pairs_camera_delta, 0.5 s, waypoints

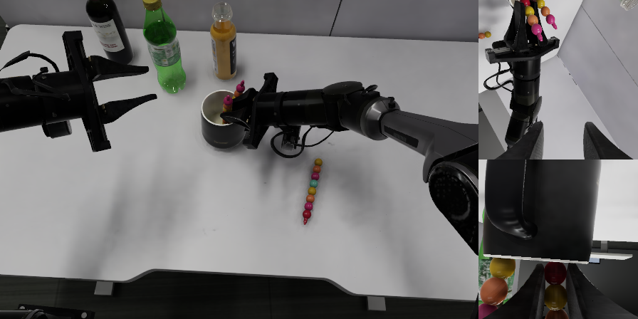R -17 -89 701, -81 -4 59, -29 89 -34, 15. L -131 -99 500, 81 -25 53, -20 -97 -14, 29. Camera 703, 0 -43 -90

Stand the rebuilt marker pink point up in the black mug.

R: position x=+0 y=+0 z=+0 rotation rx=-0.2 ry=-0.3 rz=-0.3 grip=+11 | L: position x=+0 y=+0 z=+0 rotation rx=+0.0 ry=+0.1 rz=+0.1 grip=+1
